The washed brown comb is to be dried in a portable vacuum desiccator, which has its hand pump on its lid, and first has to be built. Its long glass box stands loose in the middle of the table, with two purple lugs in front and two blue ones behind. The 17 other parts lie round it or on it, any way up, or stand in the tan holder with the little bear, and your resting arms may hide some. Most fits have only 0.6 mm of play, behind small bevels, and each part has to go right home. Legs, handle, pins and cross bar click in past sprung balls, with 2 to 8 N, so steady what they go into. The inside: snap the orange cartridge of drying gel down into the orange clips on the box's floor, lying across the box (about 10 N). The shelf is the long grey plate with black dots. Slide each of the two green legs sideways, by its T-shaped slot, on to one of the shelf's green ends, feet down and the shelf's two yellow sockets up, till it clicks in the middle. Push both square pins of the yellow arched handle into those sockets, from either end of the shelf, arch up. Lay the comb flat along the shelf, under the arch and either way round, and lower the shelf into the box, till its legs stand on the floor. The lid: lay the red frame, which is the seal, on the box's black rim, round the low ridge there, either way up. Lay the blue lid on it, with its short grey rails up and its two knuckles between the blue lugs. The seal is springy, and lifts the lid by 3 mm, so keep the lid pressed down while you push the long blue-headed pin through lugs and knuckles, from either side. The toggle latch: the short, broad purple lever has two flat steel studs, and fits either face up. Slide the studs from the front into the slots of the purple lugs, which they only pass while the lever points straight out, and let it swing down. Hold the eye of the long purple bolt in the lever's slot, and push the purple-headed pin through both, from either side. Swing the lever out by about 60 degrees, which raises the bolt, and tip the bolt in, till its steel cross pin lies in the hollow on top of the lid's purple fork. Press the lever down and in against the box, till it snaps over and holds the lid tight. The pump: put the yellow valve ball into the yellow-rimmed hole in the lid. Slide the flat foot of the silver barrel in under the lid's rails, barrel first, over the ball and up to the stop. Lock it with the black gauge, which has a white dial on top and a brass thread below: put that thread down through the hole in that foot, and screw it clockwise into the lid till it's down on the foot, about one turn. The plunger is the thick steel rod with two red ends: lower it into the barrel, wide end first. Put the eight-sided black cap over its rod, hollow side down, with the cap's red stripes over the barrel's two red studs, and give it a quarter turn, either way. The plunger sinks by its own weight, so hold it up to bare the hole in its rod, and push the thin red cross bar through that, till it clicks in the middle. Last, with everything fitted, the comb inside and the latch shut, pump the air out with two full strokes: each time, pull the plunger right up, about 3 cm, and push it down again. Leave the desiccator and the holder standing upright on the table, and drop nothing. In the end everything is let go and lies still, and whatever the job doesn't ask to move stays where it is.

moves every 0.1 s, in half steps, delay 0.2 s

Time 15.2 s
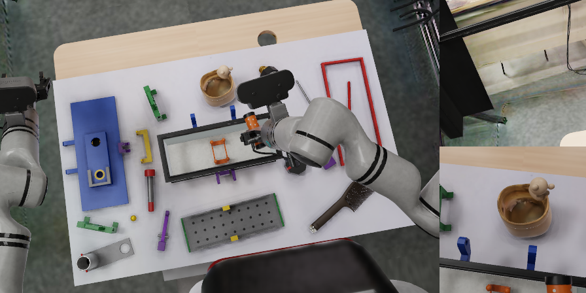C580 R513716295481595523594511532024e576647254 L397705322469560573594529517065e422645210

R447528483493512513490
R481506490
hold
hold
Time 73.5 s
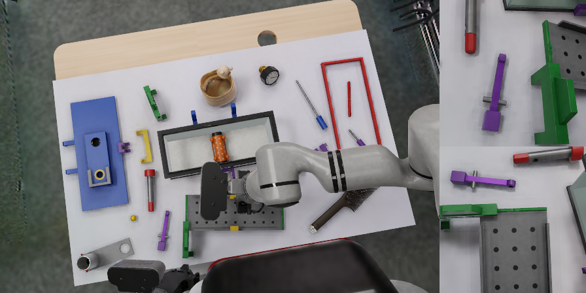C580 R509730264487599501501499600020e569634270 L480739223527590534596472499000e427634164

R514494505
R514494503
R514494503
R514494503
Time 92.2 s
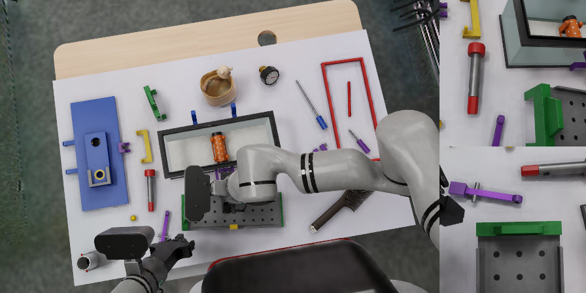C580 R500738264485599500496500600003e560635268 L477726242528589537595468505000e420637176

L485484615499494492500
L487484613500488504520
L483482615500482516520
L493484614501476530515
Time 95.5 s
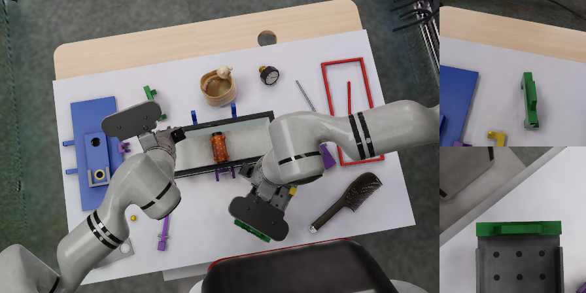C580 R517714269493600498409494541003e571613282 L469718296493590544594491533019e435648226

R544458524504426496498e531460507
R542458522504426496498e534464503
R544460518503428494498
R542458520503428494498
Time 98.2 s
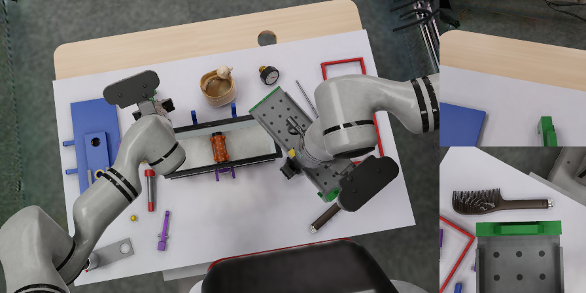C580 R535697276501600500424501435003e582595284 L460727314482587546593500538019e441642238

L495512512
L497510508
L500510504
L502506502
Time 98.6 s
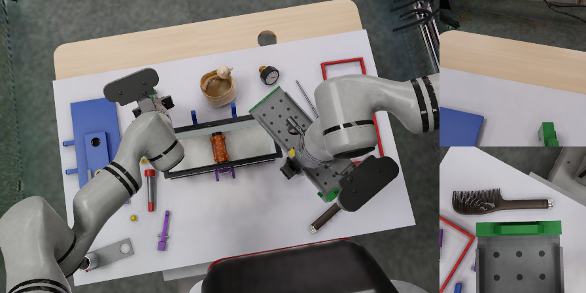C580 R535697276501600500424501435003e582595284 L460730316482587546593500538019e442641241

L502506502e503490512
L502508504e504488517
L497508508
L498506504
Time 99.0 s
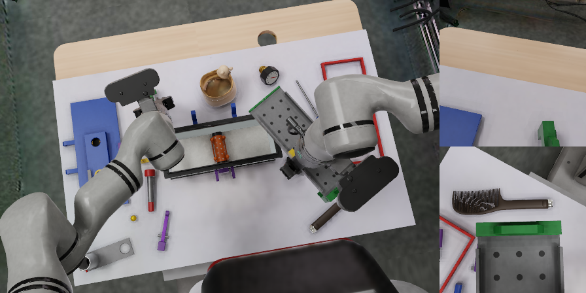C580 R535697276501600500424501435003e582595284 L460732316482587546593499538019e443640242

L502502500500500500481
L502500500500500500481
L502502498500500502491
L502502498500500500494
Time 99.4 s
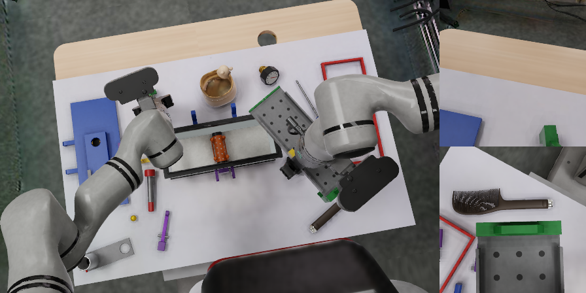C580 R535697276501600500424501435003e582595284 L459733317482587546593499538008e443639243

L502502498500500500494
L500502498500500500494
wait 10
L502470498
L500440498
L509410495498512500494
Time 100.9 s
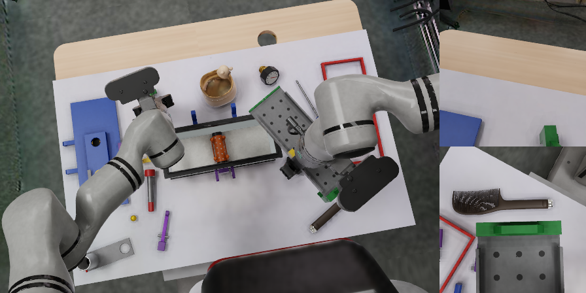C580 R535697276501600500424501435003e582595284 L460732317481587546593500538007e442639243

L517394486496522500494
L549412471494546499494
L572436459492566501494
L587450448492574497494
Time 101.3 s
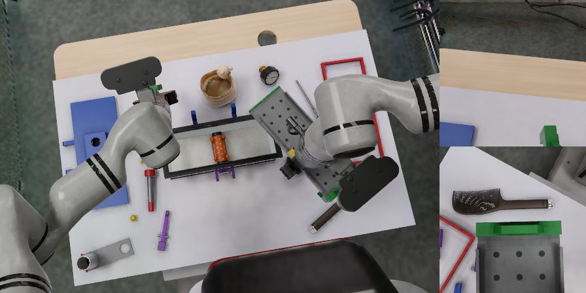C580 R535697276501600500424501435003e582595284 L466714314489588546597500523007e433633245

L589452450496574498494
L589454450502574496494
L593452451505576494494
L589454450507574493494
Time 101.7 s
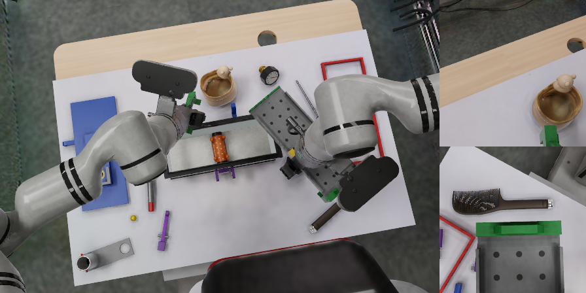C580 R535697276501600500424501435003e582595284 L485703304515590542595499468007e425626247

L591452451509574491494
L551474471505542494494
L513490495502508498494e502500500
Le502508496
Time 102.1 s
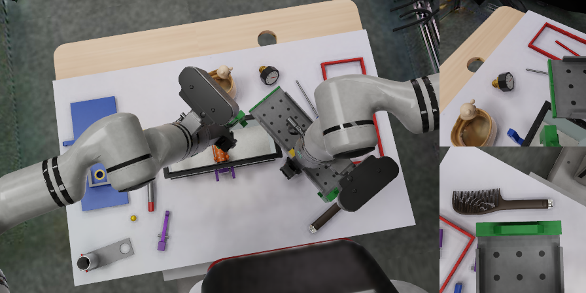C580 R535697276501600500424501435003e582595284 L503694294539586531565498424007e422619249

hold
hold
hold
L502500502
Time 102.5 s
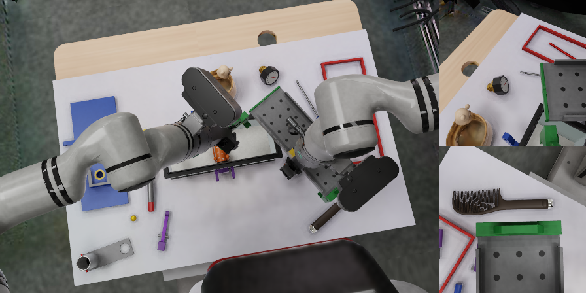C580 R535697276501600500424501435003e582595284 L504694293540586531564498423007e422619249

L504500504
L505500507
L507498507
L508500505
L508500505
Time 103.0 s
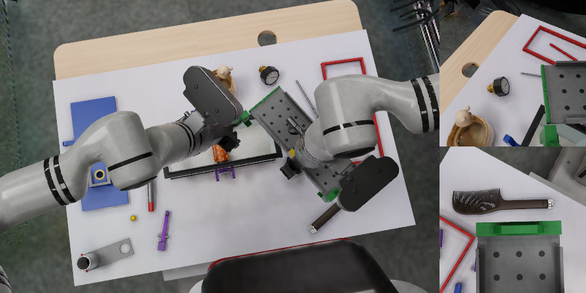C580 R535697276501600500424501435003e582595284 L504694294540586531564498423007e423619249

L508498505
L509498507
L511498509
L513496509
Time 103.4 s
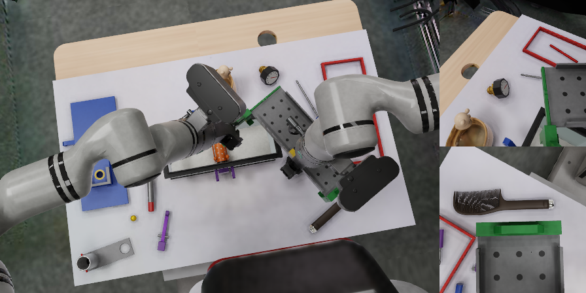C580 R535697276501600500424501435003e582595284 L505694295540586531564498423007e424619250

L513496509
L500500500500500500494
L500500500
hold
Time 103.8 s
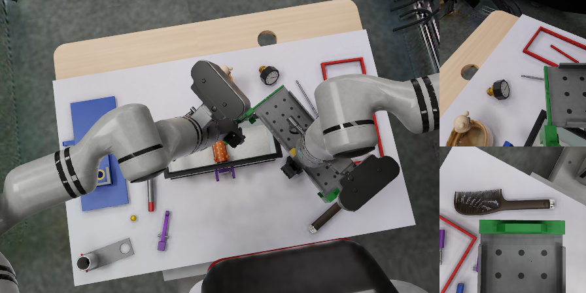C580 R535697277502600500424502436003e582595284 L506694296539587531564498423007e425619251

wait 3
L500496502502504498494
L498492504502508496494
L502494504
L503496506
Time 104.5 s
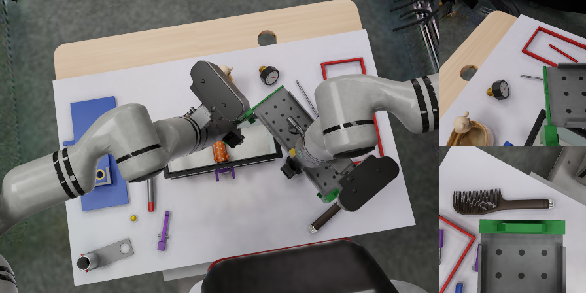C580 R535697276501600500424501435003e582595284 L506694296540586530562499422007e425619251

L506500505
R506500503 L506500505
R506500503 L508500505
R504500502 L508500505
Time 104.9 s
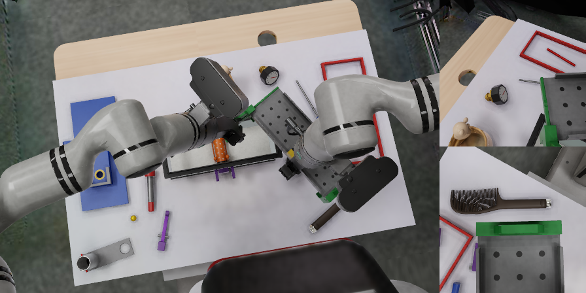C580 R534697276501600500424500435003e582595284 L507694297542586530561498421007e425618251

L507498507
L506498505
L507498507
L509498507
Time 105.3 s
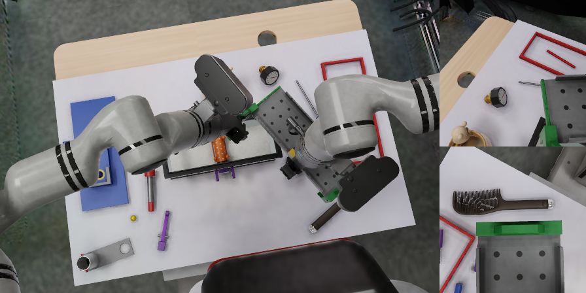C580 R535697276501600500424501435003e582595284 L508694298541586530561498421007e426618252

L509498507
L508498505
L507498507
L509498507
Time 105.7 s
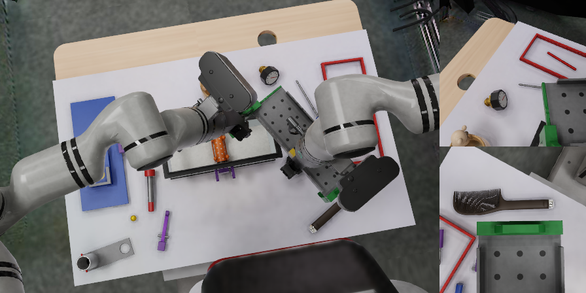C580 R535697276501600500424501435003e582595284 L510694299541586530561498421007e428618253

L509498507
L507498507
L507498507
L509498507
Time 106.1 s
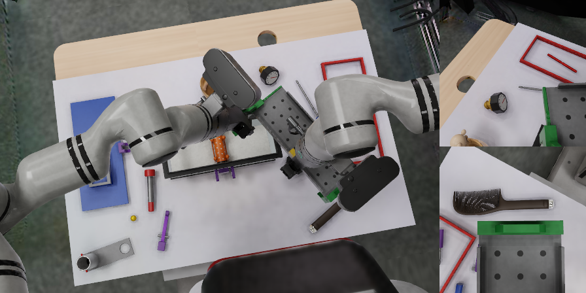C580 R535697276501600500424501435003e582595284 L511694300541586530561498421007e430618254

L509498507
L507498507
L507498507
L509498507
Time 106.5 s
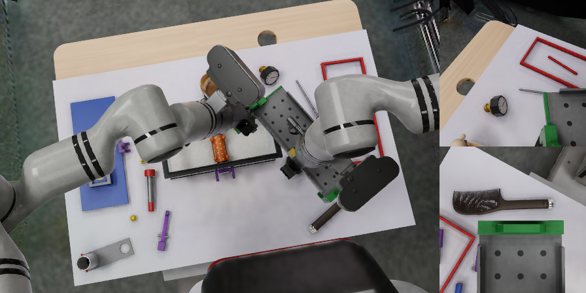C580 R535697276501600500424501435003e582595284 L513694301541586530561498421007e431618255

L509496507
L507496507
L507498507
L509498507
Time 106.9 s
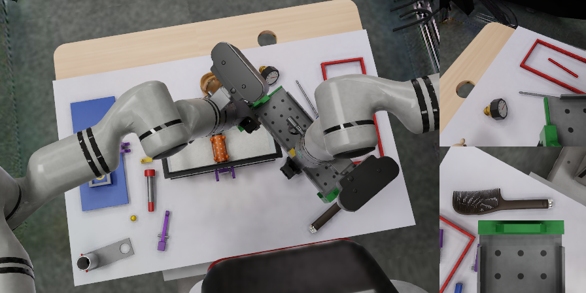C580 R535697276501600500424501435003e582595284 L514694302541586530561498421007e433618255

L511498507
L509498507
L509498507
L509498507
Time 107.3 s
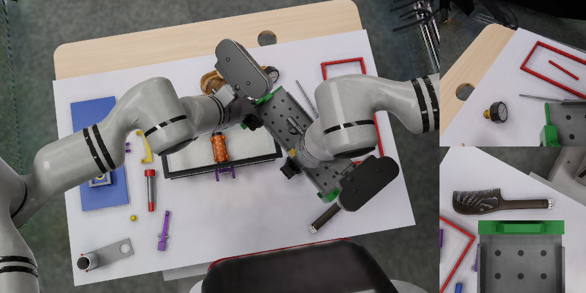C580 R535697276501600500424501435003e582595284 L516694304541586530561498421007e434618256

L509496507
L508496505
L508498505
L509498507
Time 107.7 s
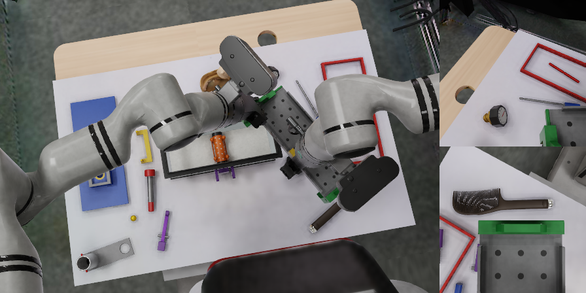C580 R535697276501600500424501435003e582595284 L517694305541586530561498421007e436618257

L511498507
L507498507
L507498507
L509496507
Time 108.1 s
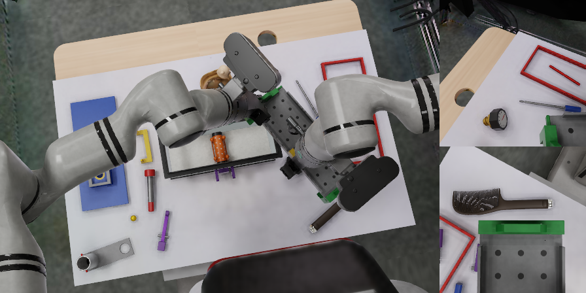C580 R535697276501600500424501435003e582595284 L519694306541586530561498421007e438618258

L509496507
L508498505
L507498507
L509498507
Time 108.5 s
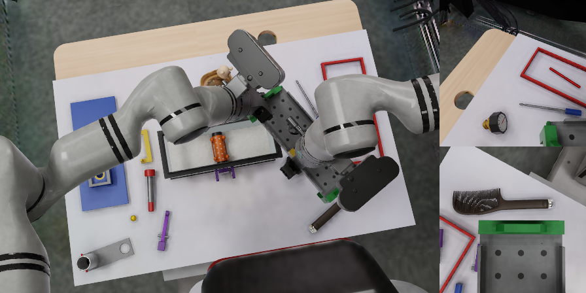C580 R535697276501600500424501435003e582595284 L520694307541586530561498421007e440617258

L509498507
L508498505
L506498503
L502498502
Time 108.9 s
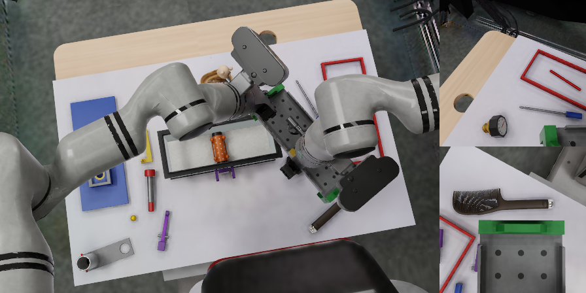C580 R535697276501600500424501435003e582595284 L521694308541586530561498421007e441617259

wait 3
L498498500
L498498498
L498498498
hold
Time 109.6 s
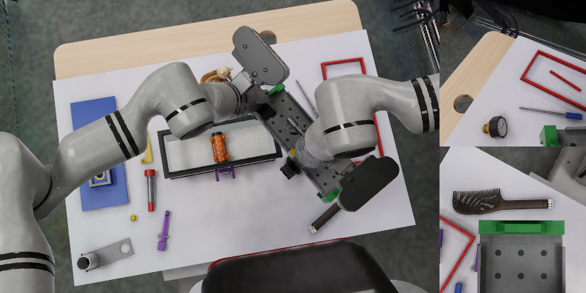C580 R535697276501600500424501435003e582595284 L522694308541586530561498421007e441617259

hold
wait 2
L498500498
L496500496
L494500495
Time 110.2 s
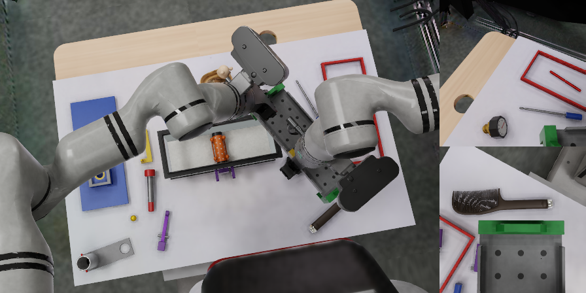C580 R534697276501600500424501435003e582595284 L521693308542586530561498421007e441617259

L494502495
L496502498
L498502498
L498504498
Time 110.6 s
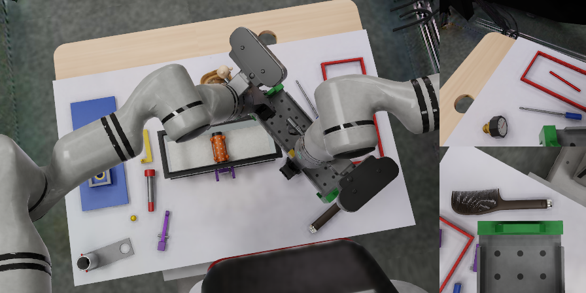C580 R534697276501600500424501435003e582595284 L521693308542586531561498421007e440617258

L498504498
L498504498
L498504498
L496504498
L496502498
L498502498
L498502498
L496502498
L496502498
L498502498
L498502498
L498504498
L498504498
L498502498
L496502498
L496502498
L498502498
L498502498
L498502498
L498502498
L498502498
L498502498
L496502496
L494502495
L494502495
L494502495
L496502496
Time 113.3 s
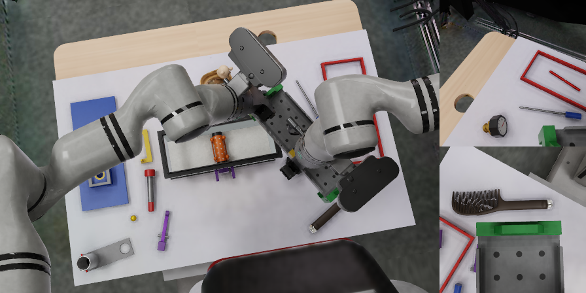C580 R534697276501600500424501435003e582595284 L521693308542586530561498421007e440617258

L496504496
L496504498
L496502498
L498502498
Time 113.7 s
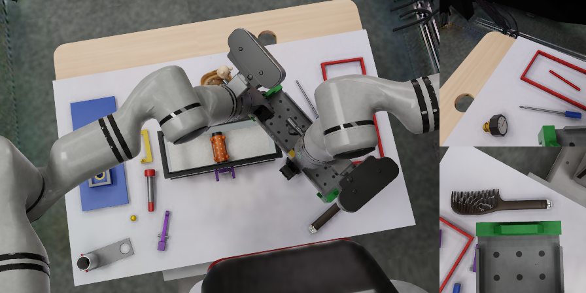C580 R534697276501600500424501435003e582595284 L520693307542586531561498421007e439617258

L498504498
L498504498
L498502498
L498502498
L498504498
L496502498500500500514
L496500496500500500508
L496498498500500500505
R495500493 L496498504
R497500494 L483488492
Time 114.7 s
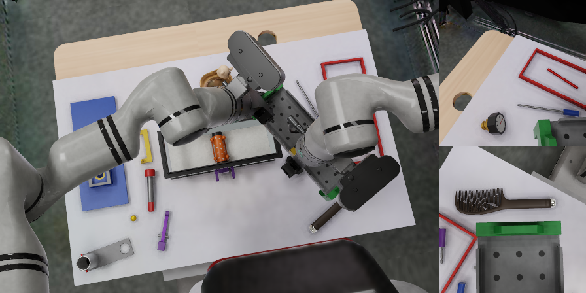C580 R535697277502600501424502435003e582595284 L520693306542586530561498421015e438617258

R496500496 L473480483
R496500496 L469482487
R496500496 L480488496
R496500496 L484490498
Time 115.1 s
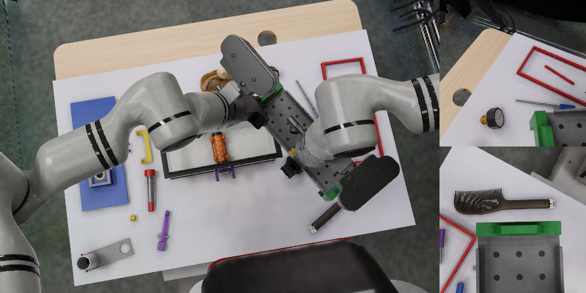C580 R535697277502600501424502435003e582595284 L517691303542586529561498420015e435616257

R496500496 L486488497
R496500496 L484488496
R496500496 L488488497
R498500498 L490490499
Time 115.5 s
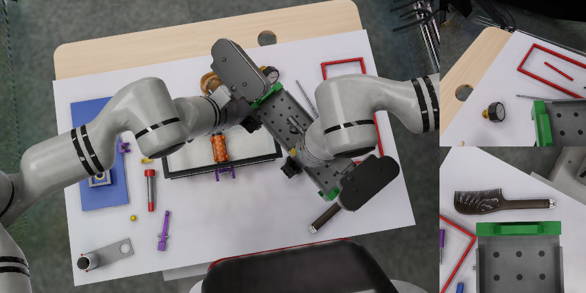C580 R535697277502600501424502436003e582595284 L514689301542586530561498420015e431615256

L490492499
L490492499
L492492501
L492492501
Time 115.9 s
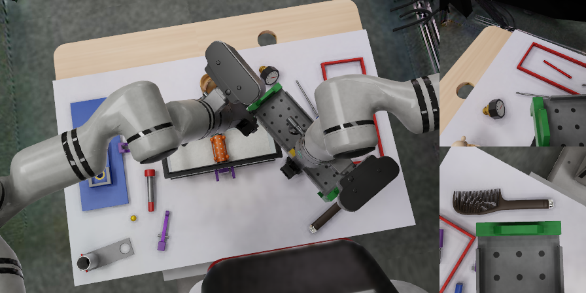C580 R535697276501600500424501435003e582595284 L512688300542586530561498421015e429615255

L496494502
L498496504
L500498504
L500498504
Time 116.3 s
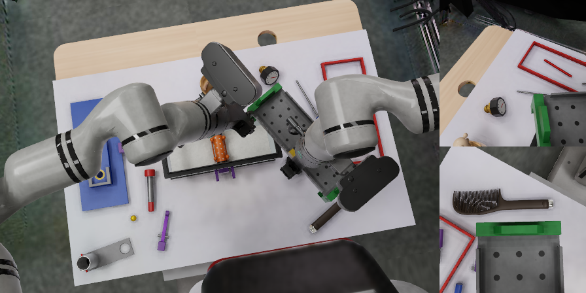C580 R535697276501600500424501435003e582596284 L511687299542586530561498421015e427614254

L500498504
L502496504
L502496504
L502498504
L500498504
L500498504
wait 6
R483510492500532500498 L452510495501496506500
R465522485500564500498 L403522489501492512500
R456528480500568502498 L375532486500492516500
R458528482500570500498 L375530486500492516500
R460528480500570500498 L377530486501492514500
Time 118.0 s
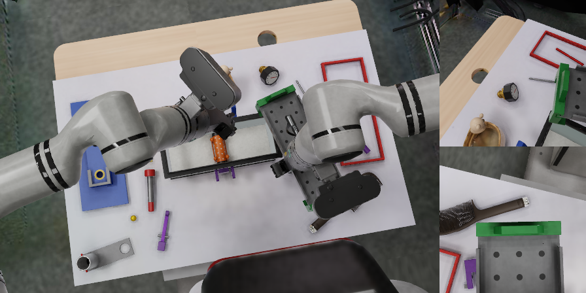C580 R530700275501600500407501463003e578599285 L499689298537587532563502423015e421614250

R458526478500568500498 L379530486501492514500
R458526480500570500498 L377530484501490514500
R458528480500570500498e465550487 L379530484501492514500
R458528480500568500498e466552483 L379530484501492514500
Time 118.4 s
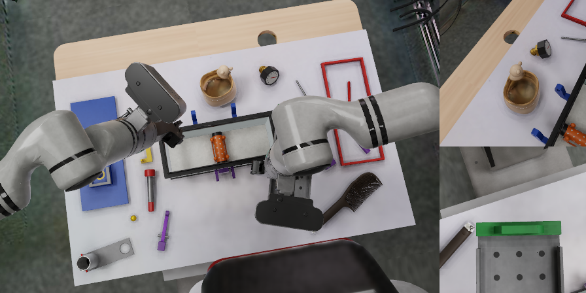C580 R522705272501600500402501519003e570607284 L474695296526590535567509426015e409611240

R460530476498570500498 L379528484501492514500
R460528476498570500498 L377530482501492514500
R460528478500570500498 L377530482499490514500e475496447
R458534478500570500498 L377530482499490514500e481498450
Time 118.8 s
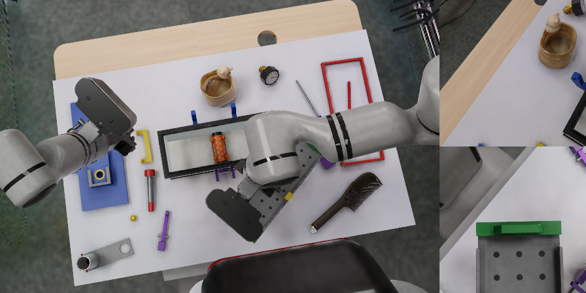C580 R514711269500600500427500568003e563616280 L450700294515592537569517430015e401608229

R458540476498570500498 L383528483501490514500
R470568479498552500498 L433518487499494508500
R478596482500534500498 L481506492
R491562485500518500498 L504500500
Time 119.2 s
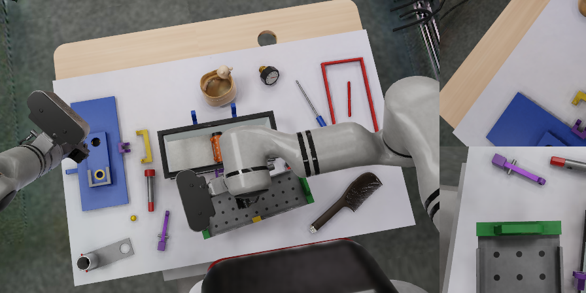C580 R506719266500600500472500596003e556624275 L426706291504592538571524434015e397607220

R493516485
R496500496
L504502498
L504502498
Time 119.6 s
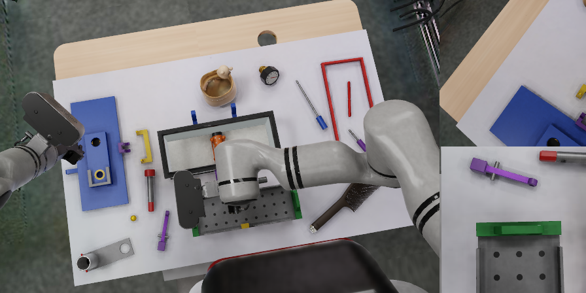C580 R504729264500600500483500599003e554630270 L425706291503593538571524434015e397606219

L502502496
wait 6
R500512500
R500520500
R502520498
R500512498
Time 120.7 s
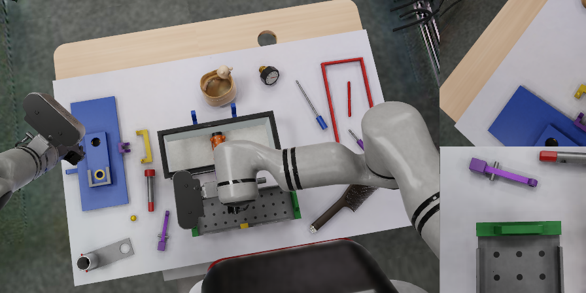C580 R503730264500600500483500599003e553631270 L425706290503593538571524434015e397607219

R500510498e491490505
R500512498e491490505
R500510502
R502512502
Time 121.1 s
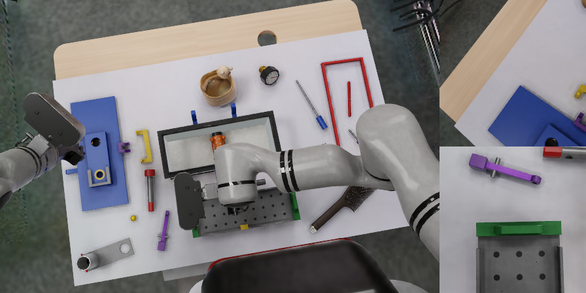C580 R503733263500600500483500599003e552631269 L425706290503593538571524434015e397607219

R500514498
R502510498
R502504498
hold
